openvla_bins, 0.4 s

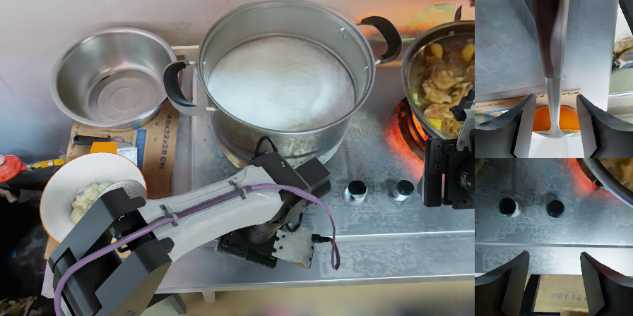R 331 43 687, -3 -18 98, 100 -5 2, 59. L -20 141 765, -19 45 87, -27 83 -49, 47. Camera 803, -1 -49 -87

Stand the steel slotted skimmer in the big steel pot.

128 128 128 128 128 128 175 128 137 142 130 122 132 119
